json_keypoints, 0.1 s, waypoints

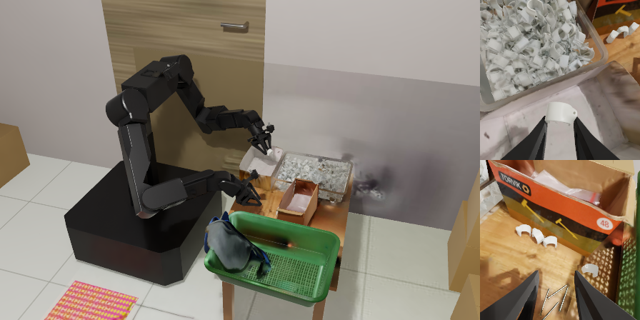R 503 -123 92, 76 26 -59, 40 -91 10, 39. L 445 186 127, 59 -25 -77, -40 -92 0, 28. Camera 911 -1466 1249, -28 78 -56, 94 34 0
{"right": {"points": [411.9, -155.2, 163.6, 491.3, -96.8, 89.2, 514.7, -150.2, 95.3]}, "left": {"points": [374.8, 216.3, 219.4, 435.9, 164.2, 127.2, 454.7, 208.0, 127.2]}}

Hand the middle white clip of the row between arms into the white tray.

{"right": {"points": [404.3, -141.1, 151.7, 493.6, -99.1, 77.1, 506.1, -157.6, 83.4]}, "left": {"points": [377.8, 225.6, 160.0, 440.7, 178.7, 66.6, 455.9, 219.5, 66.5]}}
